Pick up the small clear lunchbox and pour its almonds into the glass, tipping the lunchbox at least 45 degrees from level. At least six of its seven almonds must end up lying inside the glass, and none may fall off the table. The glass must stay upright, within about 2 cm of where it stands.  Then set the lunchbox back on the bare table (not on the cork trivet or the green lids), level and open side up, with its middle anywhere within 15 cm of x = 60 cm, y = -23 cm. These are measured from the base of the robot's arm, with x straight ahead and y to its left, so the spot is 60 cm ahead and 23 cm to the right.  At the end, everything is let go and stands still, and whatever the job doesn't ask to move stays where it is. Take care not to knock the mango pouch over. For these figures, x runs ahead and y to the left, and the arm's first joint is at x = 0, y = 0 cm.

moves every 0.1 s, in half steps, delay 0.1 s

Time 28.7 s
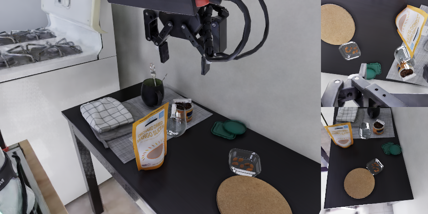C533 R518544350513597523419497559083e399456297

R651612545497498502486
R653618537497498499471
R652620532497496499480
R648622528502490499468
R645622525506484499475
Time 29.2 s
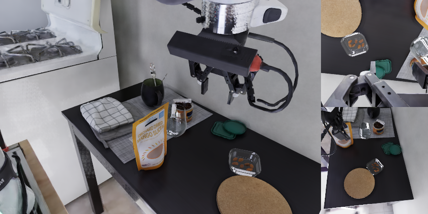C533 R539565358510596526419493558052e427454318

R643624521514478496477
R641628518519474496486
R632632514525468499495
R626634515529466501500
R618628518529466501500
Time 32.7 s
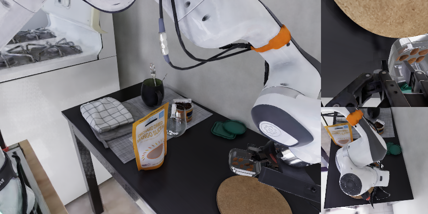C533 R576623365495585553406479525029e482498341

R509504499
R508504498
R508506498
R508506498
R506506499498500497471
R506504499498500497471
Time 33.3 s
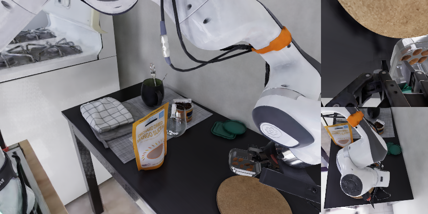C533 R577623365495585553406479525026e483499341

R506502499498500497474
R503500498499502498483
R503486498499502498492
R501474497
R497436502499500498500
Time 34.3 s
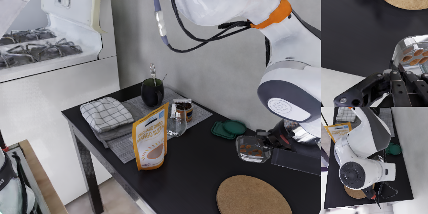C533 R580604369499587549402489517003e476488342

R370384571476464491496
R358410574475466489496
R346440574478474490496
R342458574481478492496
R349474563486486497496
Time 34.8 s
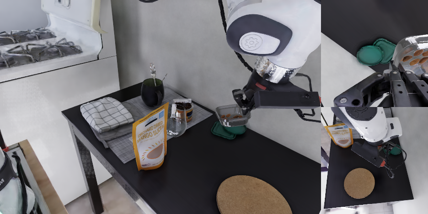C533 R562587388497593537400499495003e460473347

R360484551490492499496
R391490528493498500496
R416494511
R443494495
R460492484
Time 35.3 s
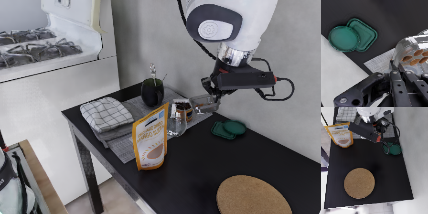C533 R546586398496594534401500490003e450466347

R471492483
R475492485
R477492486
R477492486
R479492489
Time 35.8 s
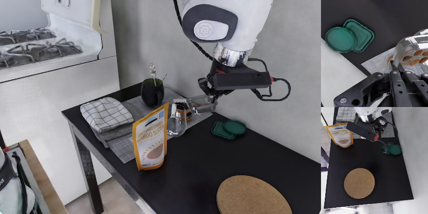C533 R544586396496594533400499491003e448464346

R484492493
R489496497
R496498498
hold
R504504500
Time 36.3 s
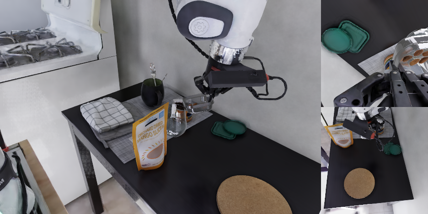C533 R541585396496594533400499491003e446463345

R506504499
R506504499
R506504499
R505504501
R504504502
R504504502
R504504502
R505504501
R505502501
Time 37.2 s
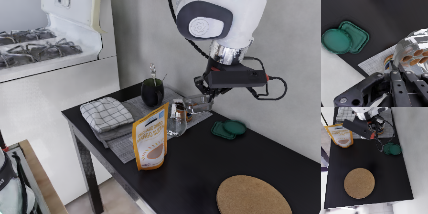C533 R541585396496594533400499492003e446463345

R505500501
R505498501
R504498502
hold
hold
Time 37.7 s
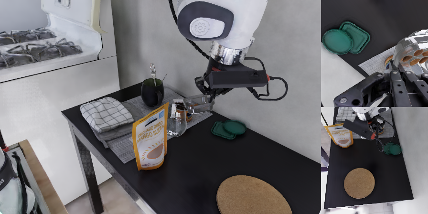C533 R542585396497594533400499492003e446463345

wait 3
R497498502498500497496
R496496505495498491496
R493490511484494477496
R488484514473492467496
R473478521467490457496
R460472526466490451496
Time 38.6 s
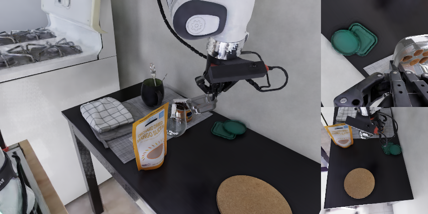C533 R544585398510597520402512486003e443462347

R452472524469490449496
R447474520472490449496
R448478515477490453496
R452482513478490455496
R452486513479490457496
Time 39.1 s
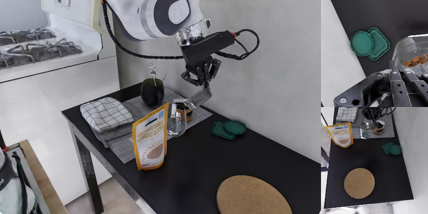C533 R540580404542591499413540471003e433459349

R451488515479490454496
R451492520479490454496
R453496519477492451496
R460498515475494450496
R464498514474494448496
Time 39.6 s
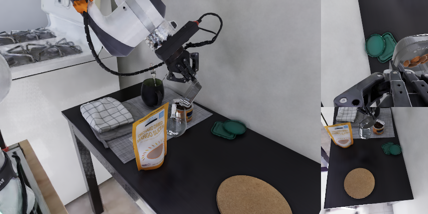C533 R531578409571570490434561455003e422459354

R469498511476494449496
R472500508477494451496
R474502504478494452496
R475502501479494454496
R472504500480494456496
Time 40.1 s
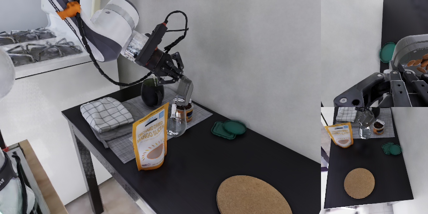C533 R525577413587547487455569444003e412463363

R471506501482494455496
R469508502482492455496
R469508502481492453496
R469510500483492452496
R469510500484492454496
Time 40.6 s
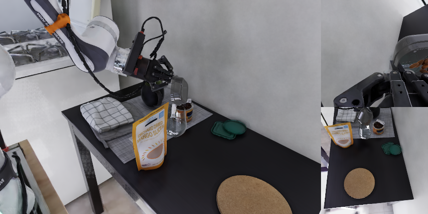C533 R519577415597520488477571434003e400472373

R477510497486494462496
R484510496490496471496
R494506494496498481496
R499502491498502489496
R501500490501504495496
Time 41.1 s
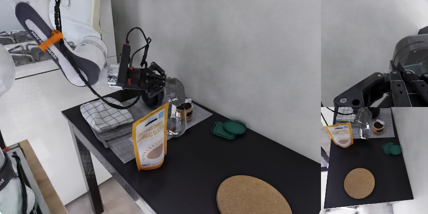C533 R516578417600502492493569428003e391482381

R500500488
R499502487
R498504485
R498506485
R499506487
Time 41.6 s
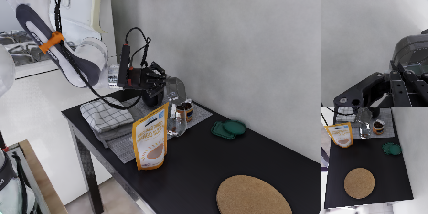C533 R516578416600501492493570429003e391483382

R499506491
R500502493
R500500496
hold
hold
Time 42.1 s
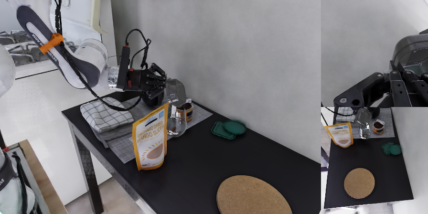C533 R516579415600501490493570429003e393481381

hold
R504494495505500509496
R511490491509502515496
R533480478522504536496
R554474465531506556496
R576474452543508575496
R587476439549508589496
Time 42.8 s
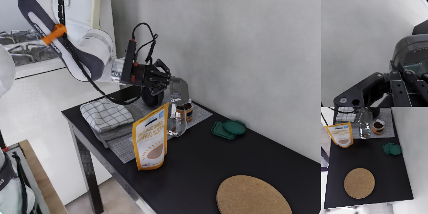C533 R525575411596523487474577442003e404471370

R586488434553508596496
R580494435556504597496
R569500452553502587496
R559500467546500573496
R540498492532496546496
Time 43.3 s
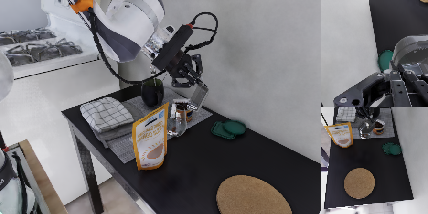C533 R540575397569572494430565470003e425458350

R531508505525492534496
R527518510521492532496
R530526503521494534496
R534526491522494533496
R538524486521494532496
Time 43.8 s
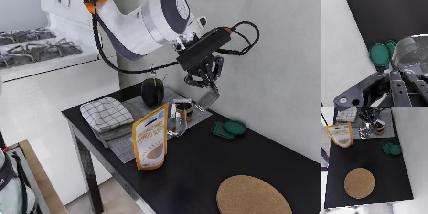C533 R546578395550587505415550482003e434458343

R533516489518494522496
R538520486519494524496
R546538479522498536496
R558554472530500550496
R576580464536502560496
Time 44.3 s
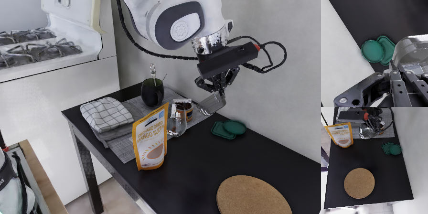C533 R550580390529593520406532491003e444460339

R591604461542504566496
R596638466542504566496
R597664472541506564496
R586682483533504550496
R575692492525502538496
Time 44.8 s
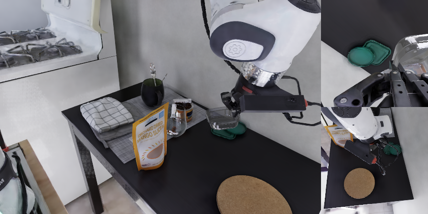C533 R561594381492589544400492499003e464473335

R556676504513500522496
R538654510506498510496
R528620511
R520592509
R515570502
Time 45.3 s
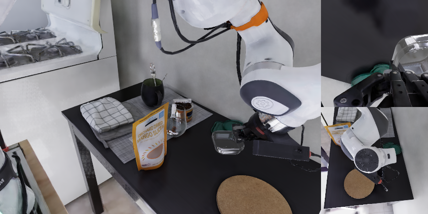C533 R566616382483585550402482498003e480490334

R514558496
R512554493
R509552492
R507552491
R507552491
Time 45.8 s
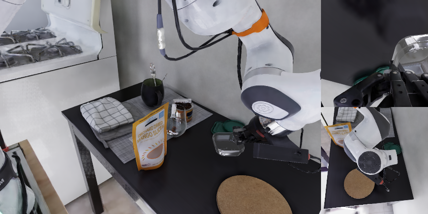C533 R567617382483585550402482498003e481493334

R507550491499500498526
R507548491499500498526
R507538491499500498524
R507524491497500499515
R508482490497502499508
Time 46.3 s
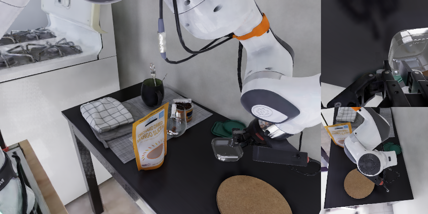C533 R567620382483585550402481497029e482493334

R509442488
R509404476497502499540
R503376466497500502540
R499366452495500503540
R497368441493500504540
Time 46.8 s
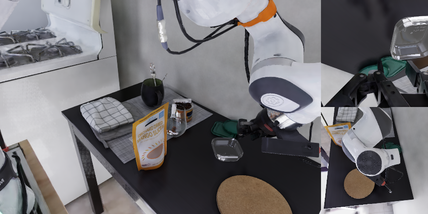C533 R572605380485584552401484497050e479489332

R492398444493502504538
R487430452491502505529
R484468465491500505521
R479494477491500505512
R479506485492500507500
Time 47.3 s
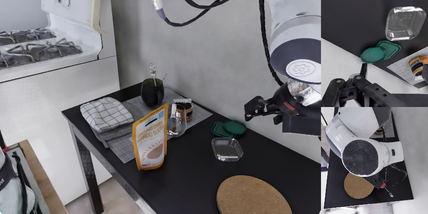C533 R573589374486584553401485497088e475482329

R479510485492500507500
R479510485491500505500
R482510485491500505500
R483508487491502505500
R488502491495502503500
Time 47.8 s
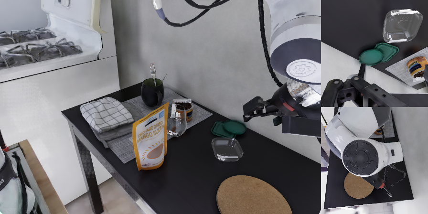C533 R572591373484585551401483497088e475482329

R491498496
R495496499
R497494499
R500496500
hold
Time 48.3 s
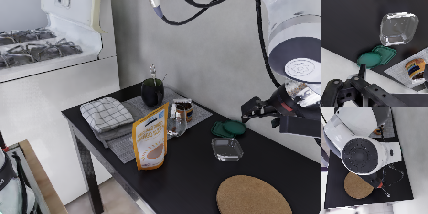C533 R571590372484585550402482498088e474481330

hold
hold
hold
hold
hold
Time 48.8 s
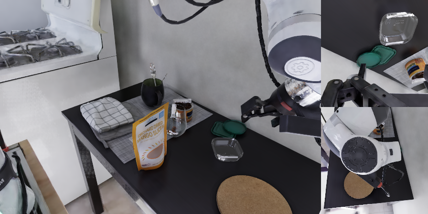C533 R571590372484585550402482498088e474481330

hold
hold
hold
hold
hold
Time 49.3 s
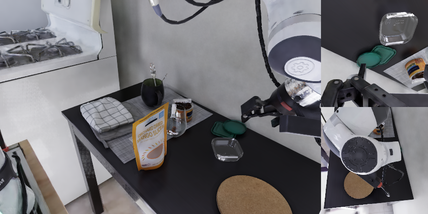C533 R571590372484585550402482498088e474481330

hold
hold
hold
hold
hold
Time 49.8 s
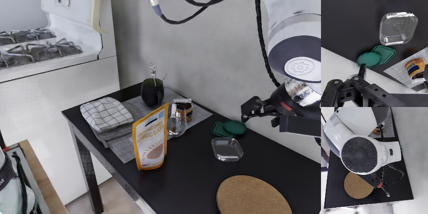C533 R571590372484585550402482498088e474481330

done
